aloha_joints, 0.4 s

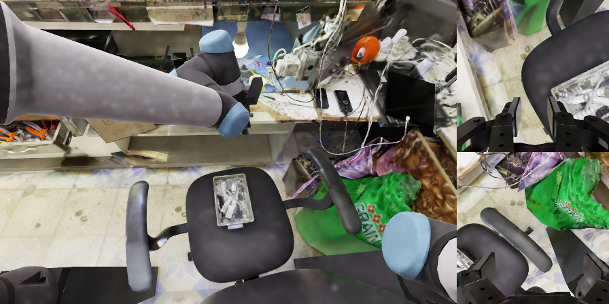R joints -203 -116 116 -89 -91 17, 325 -474 314, -3 -1 -100, -64 -76 2, 85. L joints -233 -50 92 -143 -109 55, 465 -60 38, -16 -34 -93, -94 35 3, 27. Camera 53 38 561, 51 -5 -86, -5 -100 3
[-4.068, -0.879, 1.603, -2.488, -1.908, 0.958, 0.32, -3.542, -2.022, 2.024, -1.545, -1.589, 0.296, 1.00]

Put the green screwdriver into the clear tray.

[-4.066, -0.892, 1.586, -2.457, -1.897, 0.944, 0.32, -3.542, -2.022, 2.024, -1.545, -1.589, 0.296, 1.00]
